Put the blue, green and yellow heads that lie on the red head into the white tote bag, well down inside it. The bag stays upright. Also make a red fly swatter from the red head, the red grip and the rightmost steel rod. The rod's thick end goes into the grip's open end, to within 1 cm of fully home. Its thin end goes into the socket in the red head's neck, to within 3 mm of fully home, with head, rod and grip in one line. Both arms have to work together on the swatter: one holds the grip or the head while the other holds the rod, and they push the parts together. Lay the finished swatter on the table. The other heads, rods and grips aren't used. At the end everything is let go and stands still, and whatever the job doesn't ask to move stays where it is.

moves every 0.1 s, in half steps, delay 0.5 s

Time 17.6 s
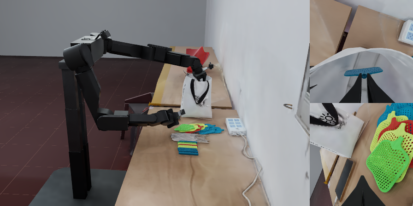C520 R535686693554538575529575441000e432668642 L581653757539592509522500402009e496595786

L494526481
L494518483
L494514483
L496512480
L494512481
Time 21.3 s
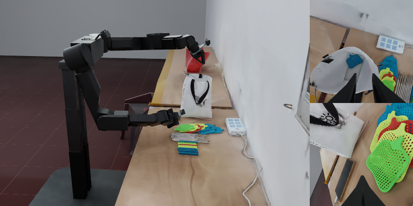C520 R535686693554538575529575441000e432668642 L575612738554584507515499401026e496577786

L474532422502518502500
L475542430504518502500e509514469
L481538452504514502500e506510477
L479546454503516506500
L481556454503518506500
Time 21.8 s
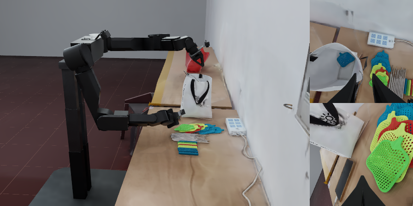C520 R535686693554538575529575441000e432668642 L572613725556583502507498400026e498578780

L480558462501514508500
L483562468501514508507
L487562475503516506507
L488564481503512506500
L486568479503512508500
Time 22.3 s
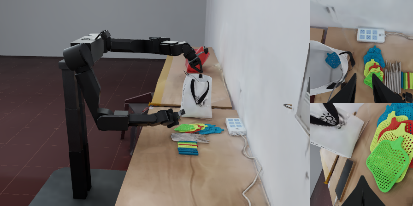C520 R535686693554538575529575441000e432668642 L569622712555583497493500400026e500582774

L488572479503514508500
L493568487503512508500
L491574489503510508506
L493576487503510508506e495546488
L491570487503510508500e495544486
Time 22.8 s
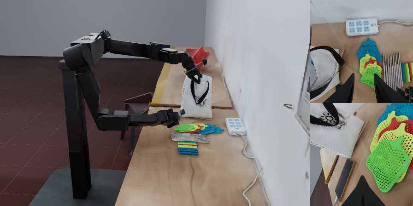C520 R535686693554538575529575441000e432668642 L565635704551585490479501402032e500590771

L493572487503510508500
L497566488503512506500
L499560490504510504500
L493570491505510506506
L493576487505512508506
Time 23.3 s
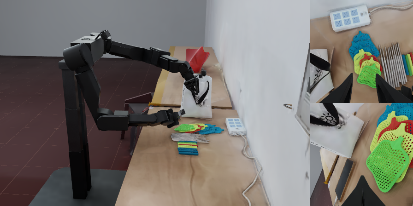C520 R535686693554538575529575441000e432668642 L562652698545588485467501406037e500599768

L493570493505508508500
L495572492507508505500
L495570492505512506500
L495568494505510506500e491534473
L498546504504502504500e492526485
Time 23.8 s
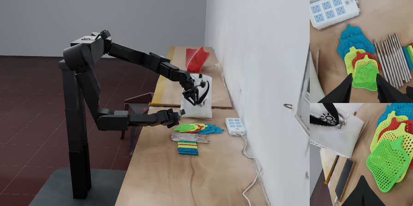C520 R535686693554538575529575441000e432668642 L560667692539590479453500412042e499607763

L500538504502500504506
L504528500502504502506
L502530500502502502500
L498532502504502504500
L496530504504502504500
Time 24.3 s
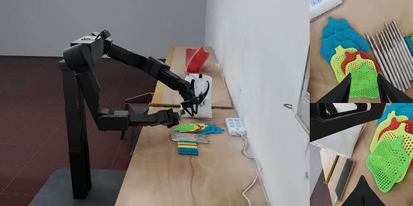C520 R535686693554538575529575441000e432668642 L558680688534591478445500416042e498612758

L500526504
L500522504502502502500
L499526506
L499526506504502502500
L499520506
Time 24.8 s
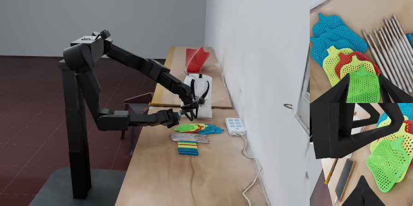C520 R535686693554538575529575441000e432668642 L558685686532592477442500419048e497615755

L499514506
L501508508
L501508510
L501508510
L501508510
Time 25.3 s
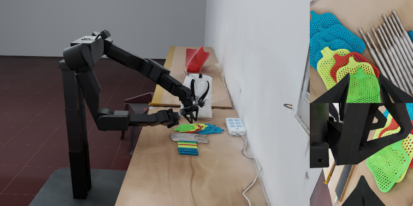C520 R535686693554538575529575441000e432668642 L557688685530592476440499420048e496616753

L503506508
L503506506
L500504504
hold
hold
hold
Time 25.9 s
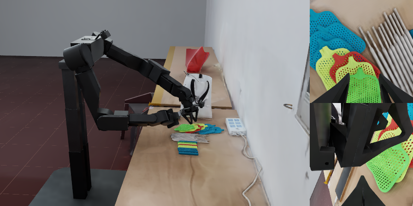C520 R535686693554538575529575441000e432668642 L558689686530592477440500420048e496616752

hold
L502512500500500500495
L504522500500498500495
L504522504500496502495
L504520502500498502495
L508516503502498500495
L506518503502496500495
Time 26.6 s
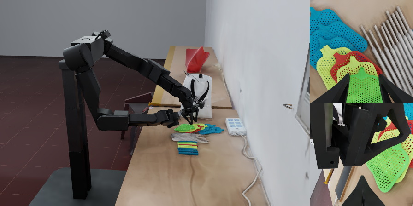C520 R535686693554538575529575441000e432668642 L558689686531592477440500420046e496616752

L502516502500498500495
L500516502500500502495
L504516504500498502495
L504516502502498500495
L502512500502498500495
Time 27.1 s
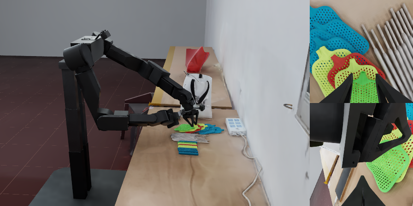C520 R535686693554538575529575441000e432668642 L559694686531592478441500419036e496617749

L500506500
hold
hold
hold
L502500502500500500495
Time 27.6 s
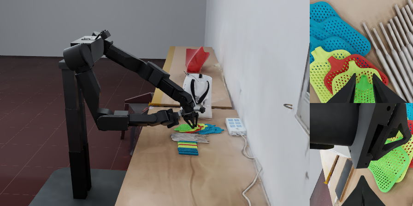C520 R535686693554538575529575441000e432668642 L559698686530593478441500419025e495618746

L502500502500500500495
L502500500500500500495
L500498498500500500495
L500498498500500500495
L500498498500500500495
L500498498500500500495
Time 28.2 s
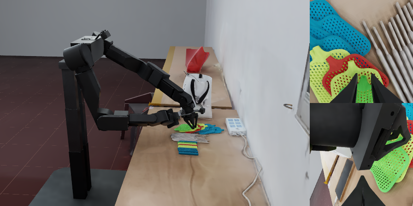C520 R535686693554538575529575441000e432668642 L559698686530593478441500419019e495619746

L500498498498500500495
L500498498498502500495
L500498498500500500495
L502498502500500500495
L500498498500500500507
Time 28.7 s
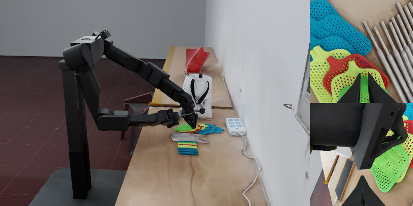C520 R535686693554538575529575441000e432668642 L559698686530593478441500419009e495619746

hold
hold
hold
hold
hold
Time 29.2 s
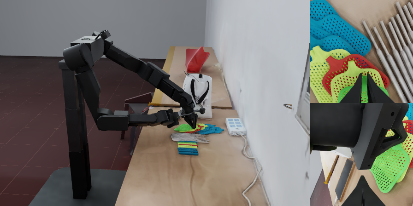C520 R535686693554538575529575441000e432668642 L559698686530593478441500419008e495619746

L498484500
L496468500
L496460498498494498500
L507458513498482496500
L508466521498472498500
L504472518498466498500
L501474512496464500500
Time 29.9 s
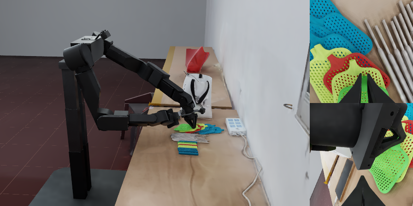C520 R535686693554538575529575441000e432668642 L557697685529593479442500419009e495618746

L497478510496464502500
L497478508496468502500
L492480503496472502500
L487474491496482504500
L485470488497488506500
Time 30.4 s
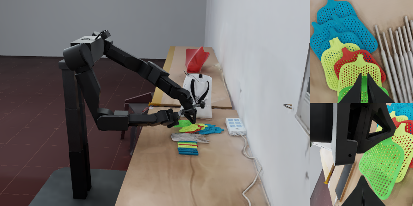C520 R535686693554538575529575441000e432668642 L559689691536593490470502405009e495618749

L485464489497496506500
L489454489497500506500
L489452493498502504500
L488456499499502506507e506486517
L484460502499502506500e506488521
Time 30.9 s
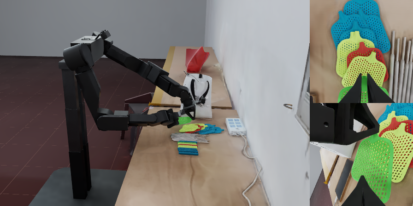C520 R535686693554538575529575441000e432668642 L557686694534594498490502400009e495618749

L484464506498500504500
L481464508499502506500
L481464506501502506500
L479468506501502506500
L475472507501502506500
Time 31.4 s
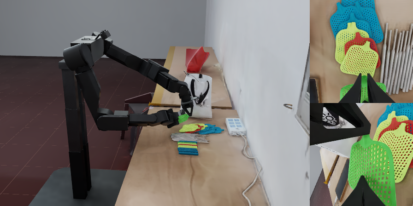C520 R535686693555538575529575441000e432668642 L553678691527596498490501400009e497615750

L485462508
L494450505498504504500
L505428510498502496500
L514414517499500488500
L503404528498502476500e511436551
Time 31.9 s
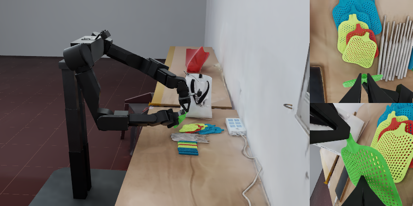C520 R535686693555538575529575441000e432668642 L547672692521598498491500400009e498611753

L492398537499502466500e509438565
L480390544498506462500
L480392540496506460500
L486394540499504466500
L498394542499500470500
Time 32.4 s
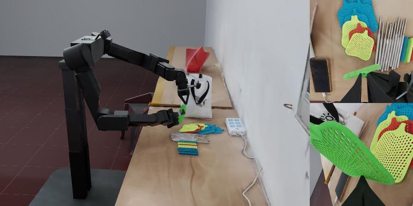C520 R535686693554538575529575441000e432668642 L546657693526597497492499400008e500603759

L519390548499496474500
L528394555500494478500
L543396562500488482500
L551398563501486486500
L559412568501486490500
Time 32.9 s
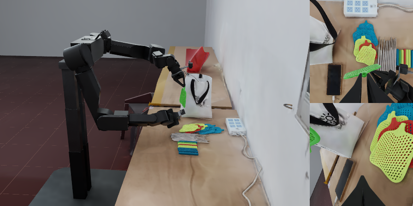C520 R535686693554538575529575441000e432668642 L544631703553585495492499400008e500589771

L567424582499482492500
L564450590498478498500e482460540
L559466586498480500500e484468536
L550470573500484498500
L544492578498484502500
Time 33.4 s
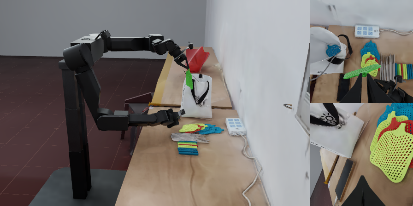C520 R535686693554538575529575441000e432668642 L553606714565576499497501400008e498574779

L547504582498484504500
L549506587498482504500
L547516588497484506500
L543526586497484508500
L541534590497482510500
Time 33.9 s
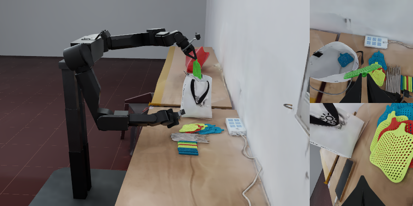C520 R535686693554538575529575441000e432668642 L564600728564577504506501400008e495569785

L529526567497486508500
L526532562497488508500
L529542563497490510500
L527546564497486510500
L520558558495486513500
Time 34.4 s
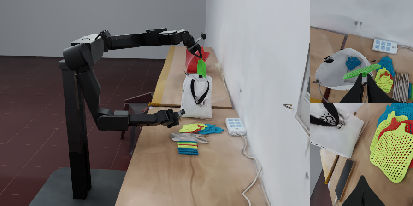C520 R535686693554538575529575441000e432668642 L574604743560580509514501401008e494571789

L515568545495490513500
L510556537497492510500
L503564526497494512500
L502566516495496513500
L502564516497494512500
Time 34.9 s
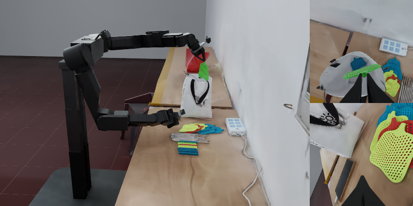C520 R535686693554538575529575441000e432668642 L579612751554584510518500402008e494575790

L499572510497496512500
L500572502497498510500
L498560504497496508500
L499568506497496508500
L500568504497498506500
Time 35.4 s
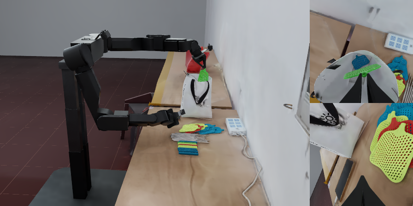C520 R535686693554538575529575441000e432668642 L580627755546588510520500402008e495581789

L499558506499496506500
L497560506499496506500
L501554506498498504500
L498558504497498506500
L495542507499496506500
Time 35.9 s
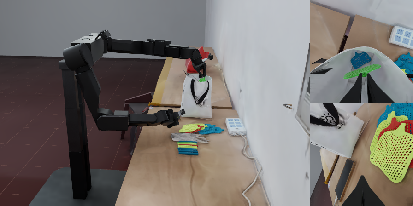C520 R535686693554538575529575441000e432668642 L580641754542590509520500402008e496588787

L497532506498496504500
L501526506
L498532504
L496534504499496506500
L498528504
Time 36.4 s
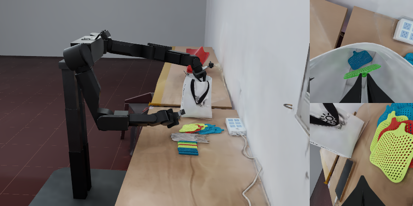C520 R535686693554538575529575441000e432668642 L580651754539592508520501402008e496593785

L498522504e498520496
L497524506e496522500
L497528506
L499520506
L499512506
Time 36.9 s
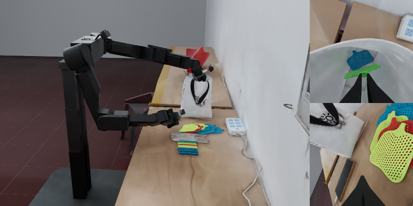C520 R535686693554538575529575441000e432668642 L581655754538592508520501402008e496596784

L499508506
L499508506
L499508506
L499508506
L498508504
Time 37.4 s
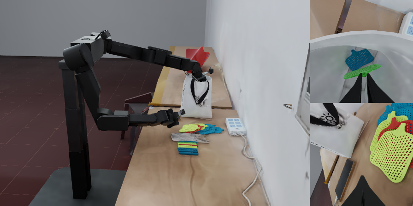C520 R535686693554538575529575441000e432668642 L580658754538592508520500402008e496598783

L500504504
hold
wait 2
L500500498500502500518
L500498498500502500518
L500500500500500500512
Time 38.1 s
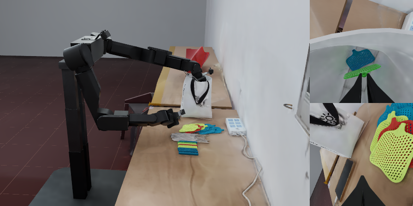C520 R535686693554538575529575441000e432668642 L580660755537593508522500402008e496599783

hold
hold
hold
hold
L500452500
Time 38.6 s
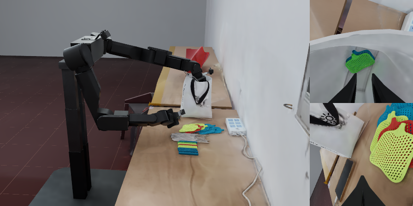C520 R535686693554538575529575441000e432668642 L580660755537593508521500402026e496599783

L500406500500500496500
L508364497501504488500
L510348503503504488500
L503364506505502487500
L500374502507502485500
L493378491506504479500
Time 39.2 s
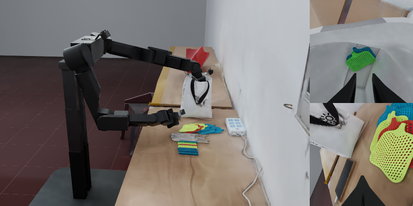C520 R535686693554538575529575441000e432668642 L579656754534594507523499403026e496596784

L492376485507504473500e490454521
L484408461506510479500
L478442440503512486500
L481464450501512490500
L482478438501514494500
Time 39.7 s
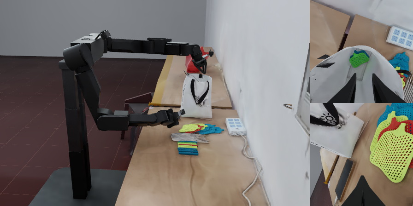C520 R535686693554538575529575441000e432668642 L580621752547588511523500403026e496582787

L480490424502516496500
L478496408502518498500
L483496437502514498500
L484504445502512498500e506488477
L482508442502512498500e507492475
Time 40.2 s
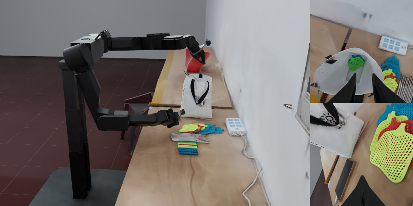C520 R535686693554538575529575441000e432668642 L577612745554584509519499402026e496577787

L477508428504516500500
L477512416504520498500
L478528424502518498500
L480534446502514500500
L481550450502514502500
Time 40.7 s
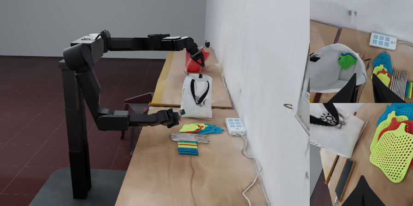C520 R535686693554538575529575441000e432668642 L573615731554584504511498401026e498578781

L485550449502516498500
L485546455502514500500
L486556463500512502506
L493556469500512498506
L492558477500510500500
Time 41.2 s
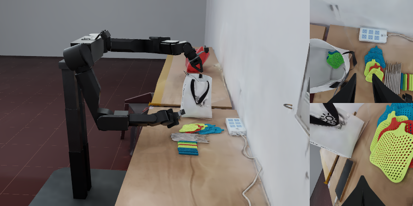C520 R535686693554538575529575441000e432668642 L570621714556583498498499400026e500582774

L492564477500510502500
L496562476500510500500
L498558480500508500500
L496564482502508502506
L500566482502508500506
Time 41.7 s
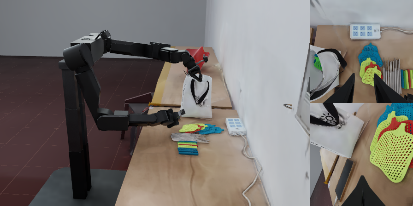C520 R535686693554538575529575441000e432668642 L568635706555583492487499401031e500591770

L500560484502508500500e493548487
L496566484502508502500e490552485
L496572480498508504500
L498562484500506502500
L499562486500506500506
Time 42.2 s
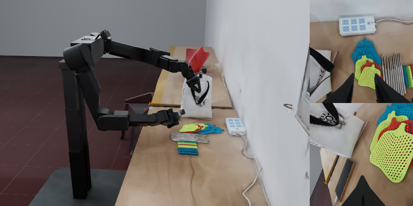C520 R535686693554538575529575441000e432668642 L567649700555582487478500402036e499601767

L500564484502508500506
L497564486502506502500
L499566486502508502500
L501564486502508500500
L499564492504504502500
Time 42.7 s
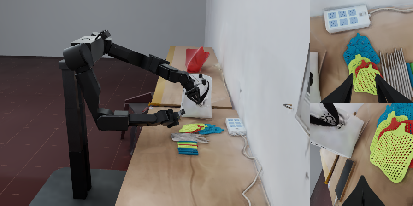C520 R535686693554538575529575441000e432668642 L566664694554582482469499405040e498611763

L496546496
L498534498504504500507
L502530496502506498507
L500536498
L496534498504502502500
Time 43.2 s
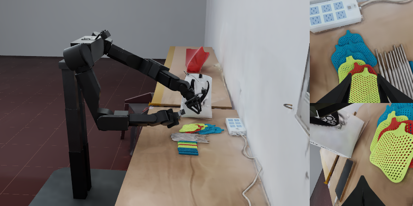C520 R535686693554538575529575441000e432668642 L566677689552583478463498407042e496616758

L498526498
L500520500504502500500
L498520500e493514491
L498524500502504500500e493516493
L496524496
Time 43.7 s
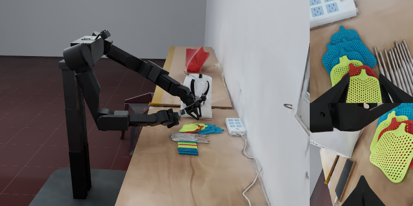C520 R535686693554538575529575441000e432668642 L566684687551583476460498408048e495619755

L500514502
L502504500
L500502500
hold
hold
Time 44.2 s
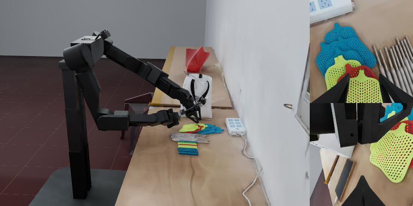C520 R535686693554538575529575441000e432668642 L566688687551583476458499409048e494621753

hold
L504512500500500498495
L506522499498498496495
L502524504500498500495
L501522506500498500495
L507516505500498498495
L504518502500498500495
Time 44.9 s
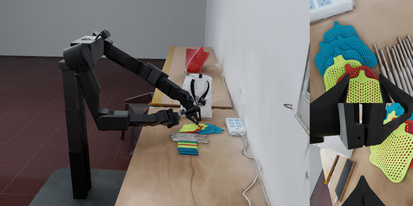C520 R535686693554538575529575441000e432668642 L566689686552582475458500409046e494622752

L500516502500498500495
L500514502500498500495
L500516502500500500495
L500518502502500500495
L500512502502498502495
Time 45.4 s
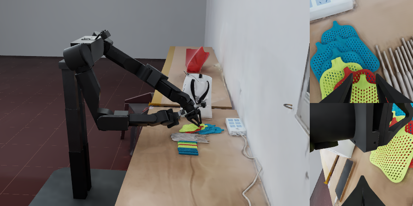C520 R535686693554538575529575441000e432668642 L567694686553581475459499409035e493623749

L500506502
L500502502
hold
hold
L500500502500500500495
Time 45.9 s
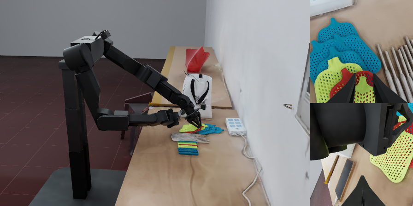C520 R535686693554538575529575441000e432668642 L568696686553581476459499409025e492624747

L500500502500500500495
L500500502500500500495
L500500502500500500495
L500500502500500500495
L500500502500500500495
L500500502500500500495
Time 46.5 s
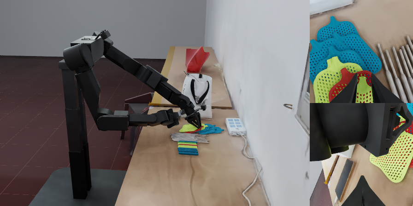C520 R535686693555538575529575441000e432668642 L568697686553581476460499409019e492624747

L500500502500500500495
L500500500500502500495
L500500498500502500495
L500498500500500500495
L502498502500500500495
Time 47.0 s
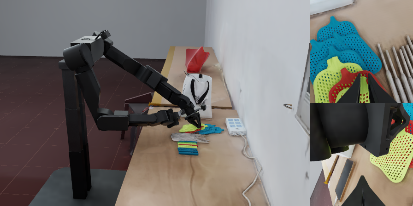C520 R535686693554538575529575441000e432668642 L568697686553581476460499409009e492624747

L500500500500500500495
L502500500500500498507
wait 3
L496486500
L494470501
L488460499498494500500
